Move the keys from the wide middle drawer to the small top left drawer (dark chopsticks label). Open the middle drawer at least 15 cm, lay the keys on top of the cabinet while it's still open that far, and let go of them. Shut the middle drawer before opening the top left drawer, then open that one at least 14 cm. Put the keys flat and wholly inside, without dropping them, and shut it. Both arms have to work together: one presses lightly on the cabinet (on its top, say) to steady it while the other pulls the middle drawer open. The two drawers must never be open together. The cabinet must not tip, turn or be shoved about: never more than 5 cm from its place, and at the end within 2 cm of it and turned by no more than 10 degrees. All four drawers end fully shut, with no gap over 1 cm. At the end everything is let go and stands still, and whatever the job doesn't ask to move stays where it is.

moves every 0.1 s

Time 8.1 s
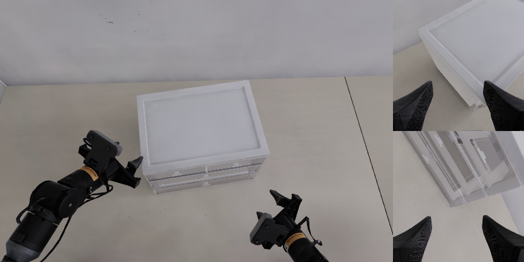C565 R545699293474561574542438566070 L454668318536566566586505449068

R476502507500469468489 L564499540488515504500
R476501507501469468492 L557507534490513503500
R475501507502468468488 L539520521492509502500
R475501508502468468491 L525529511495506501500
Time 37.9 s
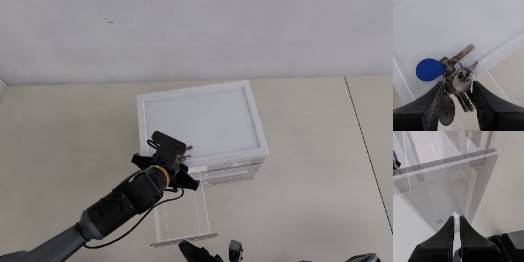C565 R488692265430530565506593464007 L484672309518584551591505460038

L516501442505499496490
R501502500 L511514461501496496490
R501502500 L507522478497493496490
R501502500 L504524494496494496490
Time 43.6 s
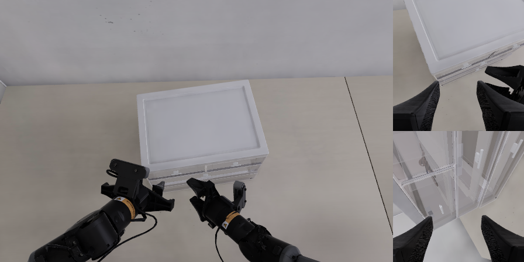C565 R493694300434540563508588452067 L470667298523578558596490475049

R498475500512497502500
R495477504512498502500
R494477505511498503500
R493476506511498503500
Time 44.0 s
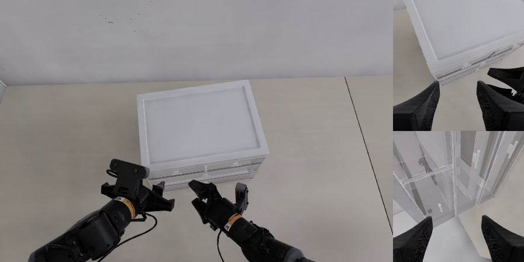C565 R494694299434541563509588452067 L470667298524578558596490475049

R493476506512498503500
R494478506511498503500
R494481505509498503500
R496488503505499502500
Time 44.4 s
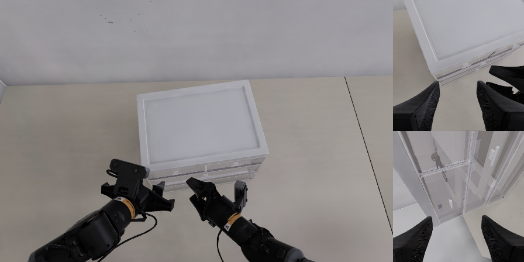C565 R493689300431533565508592461067 L470667298524578558596490475049

R498494502
R500498501
hold
hold
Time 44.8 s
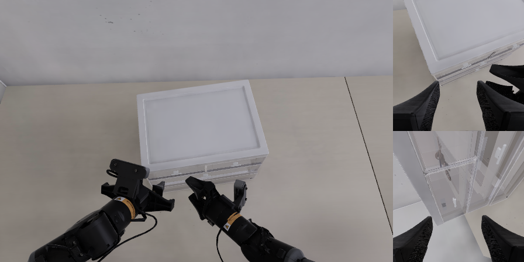C565 R492688300431532565507592462067 L470667298524578558596490475049

hold
hold
hold
hold
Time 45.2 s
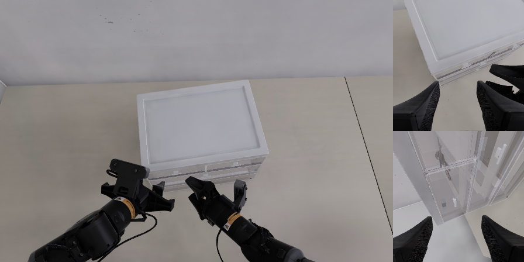C565 R492688300431532565507592462067 L470667298524578558596490475049

hold
hold
hold
hold
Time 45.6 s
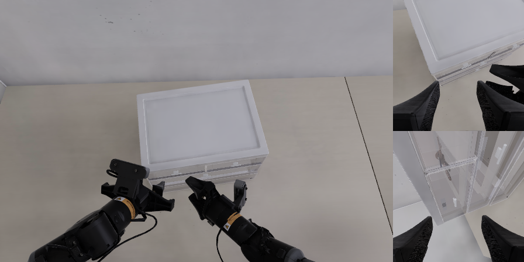C565 R492688300431532565507592462067 L470667298524578558596490475049

hold
hold
hold
hold
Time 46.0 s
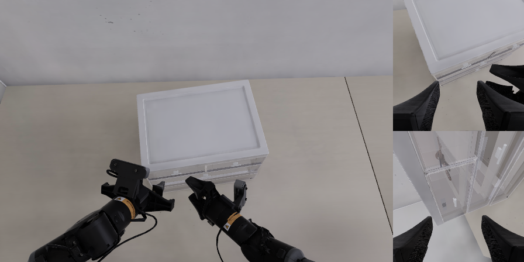C565 R492688300431532565507592462067 L470667298524578558596490475049

done
